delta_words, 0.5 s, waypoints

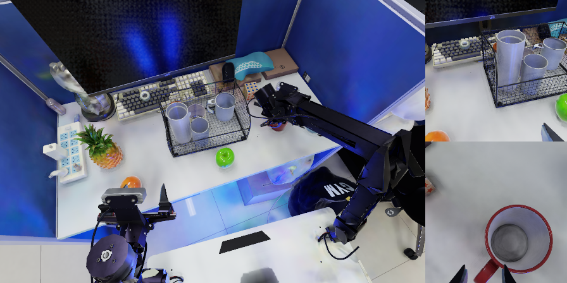R 250 639 461, 30 74 60, 89 0 -45, 24. L -167 496 123, -2 31 95, 100 -1 3, 87. Camera 773, 0 89 46, 100 0 0

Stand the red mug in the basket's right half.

R right 17 down 42 away 34 close 1 L right 0 tipaway 0 open 1
